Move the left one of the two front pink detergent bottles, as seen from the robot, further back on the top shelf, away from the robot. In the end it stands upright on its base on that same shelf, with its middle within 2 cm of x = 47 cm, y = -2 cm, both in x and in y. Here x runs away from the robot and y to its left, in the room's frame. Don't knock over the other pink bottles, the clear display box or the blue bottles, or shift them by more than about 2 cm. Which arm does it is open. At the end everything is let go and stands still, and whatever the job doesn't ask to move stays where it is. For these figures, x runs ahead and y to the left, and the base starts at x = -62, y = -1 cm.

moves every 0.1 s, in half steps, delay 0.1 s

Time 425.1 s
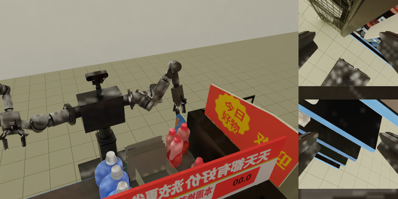C535 R320729463531562428433460437074e235716509 L555735543522592467444484419076e496708541 E500508

L445434447487522481500
L448432444487522481500
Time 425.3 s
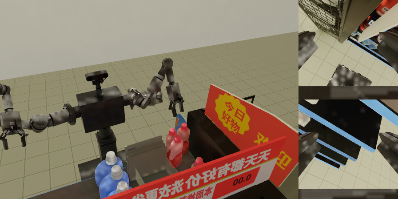C535 R320729463531562428433460437074e235716509 L549728537526588461437485424076e490707543 E500508

L452432441487522481500
L459434440487522481500
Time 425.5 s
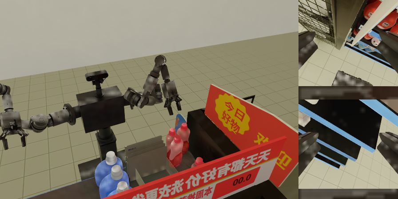C535 R320729463531562428433460437074e235716509 L543720530528584454429485431076e488707544 E500508

L463436435487524481500
L469434433487522481500
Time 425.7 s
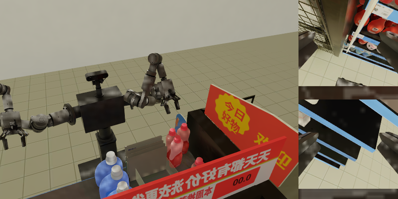C535 R320729463531562428433460437074e235716509 L539711521530578445422488439076e488707544 E500508

L474432431487522479500
L484434429487522479500
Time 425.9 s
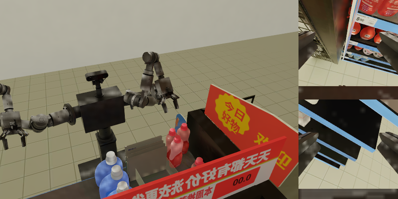C535 R320729463531562428433460437074e235716509 L536705516531574440417490445076e489707544 E500508

L491434426487522481500
L503438425487522481500
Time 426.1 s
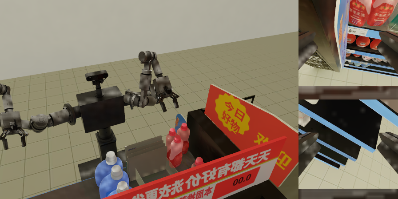C535 R320729463531562428433460437074e235716509 L536698508532568435413494451076e489706544 E500508

L513440422487522481500
L524444423490514489500
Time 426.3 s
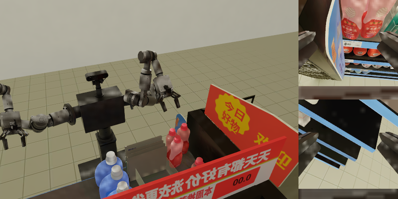C535 R320729463531562428433460437074e235716509 L538690497531562428408499460076e489705545 E500508

L530444424494506495500
L525456439
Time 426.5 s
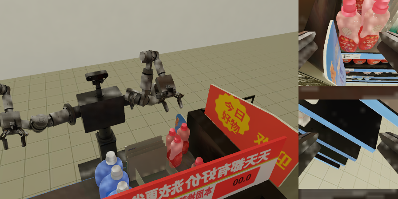C535 R320729463531562428433460437074e235716509 L540686491531560426408500461076e491703545 E500508

L520466454
L511482476e524488500
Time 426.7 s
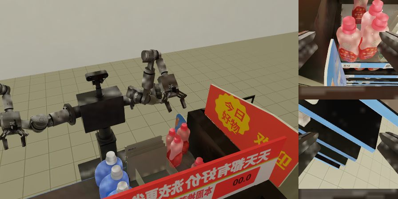C535 R320729463531562428433460437074e235716509 L542682486531560426408500462076e494701546 E500508

L502496495e515498496
hold
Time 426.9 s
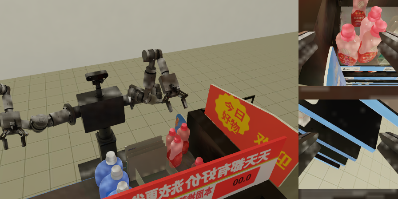C535 R320729463531562428433460437074e235716509 L543681485531560426408500462076e495700546 E500508

hold
hold
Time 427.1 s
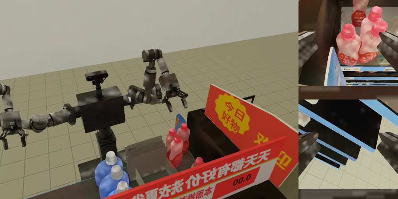C535 R320729463531562428433460437074e235716509 L543681485531560426408500462076e495700545 E500508

hold
L504506491
L506514481
L507516479
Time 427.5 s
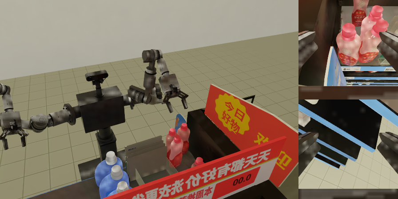C535 R320729463531562428433460437074e235716509 L543683483531560426408500462076e496701545 E500508

L508516477
L510516478
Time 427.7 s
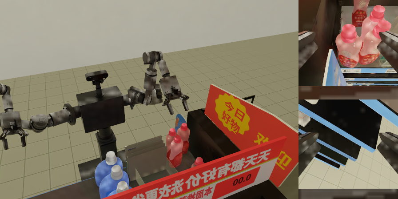C535 R320729463531562428433460437074e235716509 L544684481531560426408500462076e496703544 E500508

L510516478503500499500e524516486
L505510485e525512489
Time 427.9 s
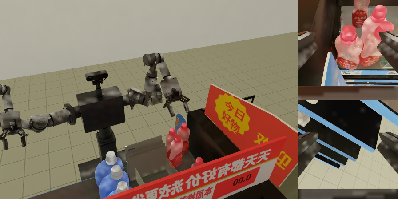C535 R320729463531562428433460437074e235716509 L545686478530560426407500462076e498705542 E500508

L507512485
L508516482
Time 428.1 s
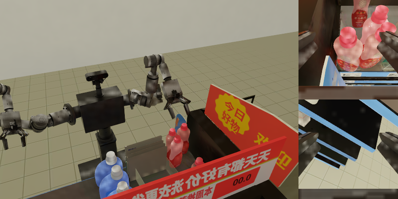C535 R320729463531562428433460437074e235716509 L546687477530561427407501462076e499706542 E500508

L509518480
L506516481
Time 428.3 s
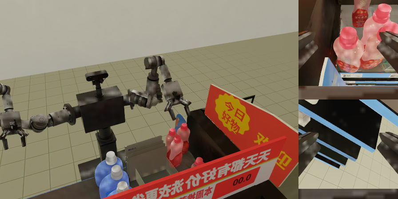C535 R320729463531562428433460437074e235716509 L547689475531561427408501462076e500707541 E500508

L506514483
L507512485e522516490
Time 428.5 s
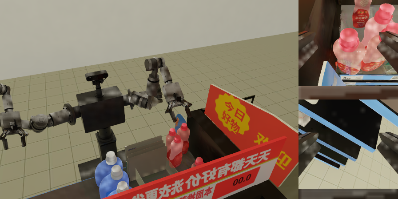C535 R320729463531562428433460437074e235716509 L547690473531561427408501462076e501709540 E500508

L506510487e525516489
L506512487
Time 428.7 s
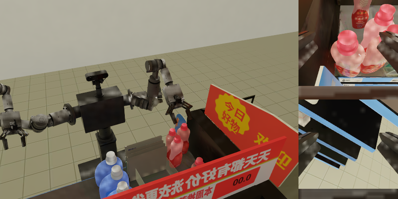C535 R320729463531562428433460437074e235716509 L548691471530560426407501462076e502710539 E500508

L505512489
L504510491
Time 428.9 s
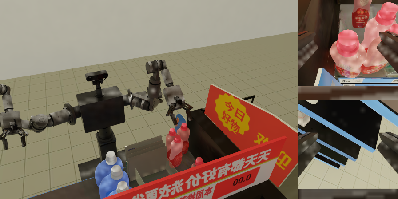C535 R320729463531562428433460437074e235716509 L548693471530561427407501462076e503711539 E500508

L504508491
L504506491
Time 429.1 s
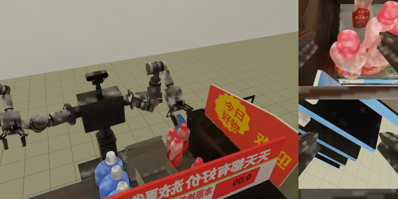C535 R320729463531562428433460437074e235716509 L549693470531561427407501462076e503712538 E500508

L503506493e520508494
L501502498500500500460e520506496
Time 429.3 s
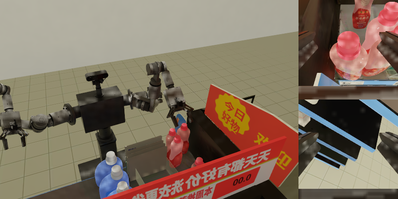C535 R320729463531562428433460437074e235716509 L549693469530560426407500462076e505712538 E500508

L502500501500498500460
L500500500500500500460
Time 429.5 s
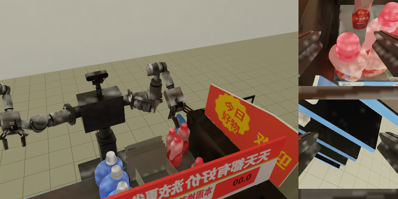C535 R320729463531562428433460437074e235716509 L549694469531560426408500462045e506713538 E500508

L500500500500500500460
L500500500500500500468
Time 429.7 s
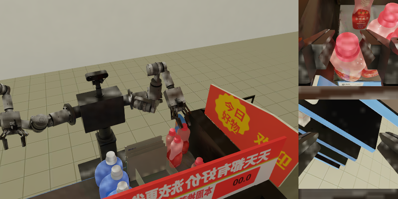C535 R320729463531562428433460437074e235716509 L549694469530560426408500462033e506713538 E500508

L500500500500500500468
L500500500500500500468
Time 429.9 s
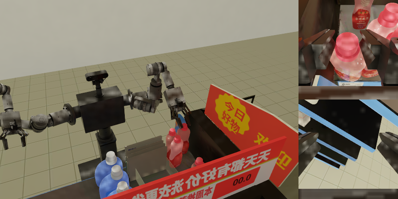C535 R320729463531562428433460437074e235716509 L549693469531560426408500462030e506713538 E500508

L500494500
L500488500
L500482500500500500474
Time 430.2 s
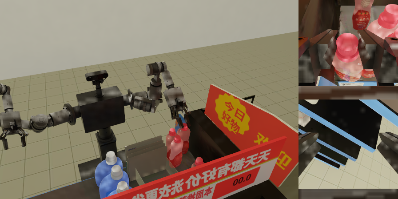C535 R320729463531562428433460437074e235716509 L549693469531561427408501462026e506711538 E500508

L500474500500500500475
L500482500500500500475
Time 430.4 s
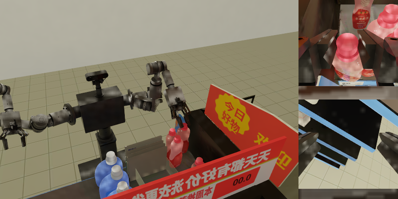C535 R320729463531562428433460437074e235716509 L549691469531562427408501462026e507709539 E500508

L500494500e511496500
Le510502498
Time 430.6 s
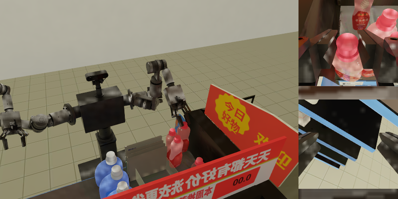C535 R320729463531562428433460437074e235716509 L549690469530561427408501462026e507709539 E500508

hold
hold
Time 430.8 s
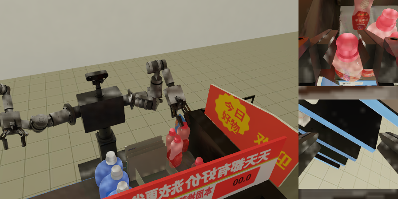C535 R320729463531562428433460437074e235716509 L549690469531562427408501462026e508709539 E500508

hold
L507498490
L515498481
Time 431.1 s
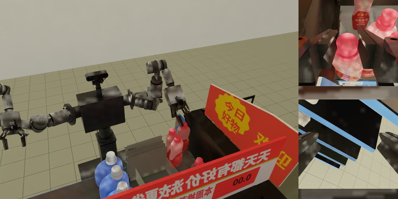C535 R320729463531562428433460437074e235716509 L550690468531561427408501462026e508709539 E500508

L518500480
L516500479
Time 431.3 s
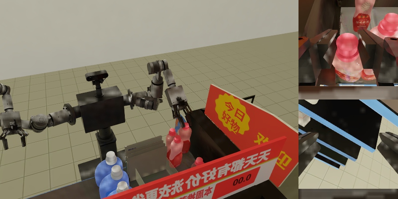C535 R320729463531562428433460437074e235716509 L552690465531561427408501462026e510708539 E500508

L517500477
L519500478
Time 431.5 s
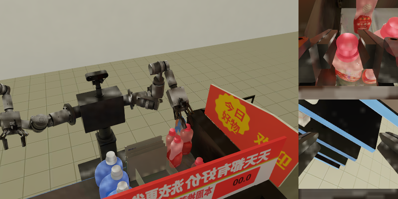C535 R320729463531562428433460437074e235716509 L554690462531561427408501462026e511708539 E500508

L510500487
L508500486
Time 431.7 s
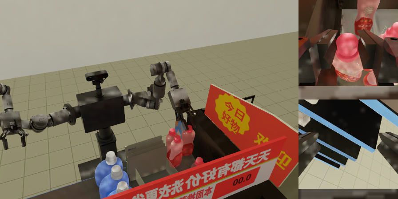C535 R320729463531562428433460437074e235716509 L555690461531561427408501462026e512708539 E500508

L510500478e522500501
L511500474e523498502
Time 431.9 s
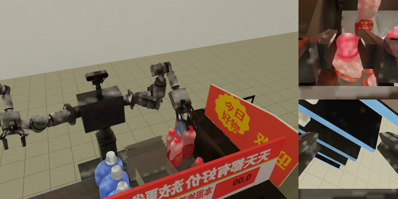C535 R320729463531562428433460437074e235716509 L555690459530561427408501462026e514708539 E500508

L511502474
L513502475
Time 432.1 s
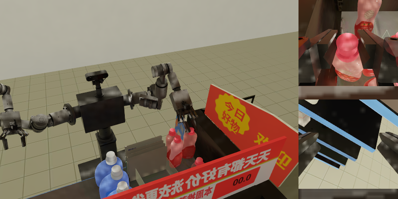C535 R320729463531562428433460437074e235716509 L557691456531561427408501462026e516707539 E500508

L511500476
L507500485
